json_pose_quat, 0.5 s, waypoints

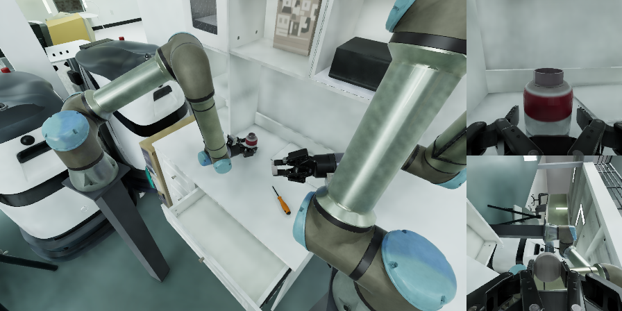R 247 -142 335, -36 92 -14, -5 13 99, 43. L 621 84 56, 86 -47 -21, -48 -88 0, 87. Camera -261 -226 870, 65 31 -70, 43 -90 0
{"right": {"position": [0.247, -0.142, 0.335], "rotation": [0.118, 0.139, -0.742, -0.645], "gripper": 0.043}, "left": {"position": [0.621, 0.084, 0.056], "rotation": [0.154, 0.752, -0.193, 0.611], "gripper": 0.087}}

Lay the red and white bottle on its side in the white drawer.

{"right": {"rotation": [0.118, 0.139, -0.742, -0.646], "gripper": 0.003}, "left": {"position": [0.621, 0.084, 0.055], "rotation": [0.153, 0.752, -0.193, 0.611], "gripper": 0.024}}
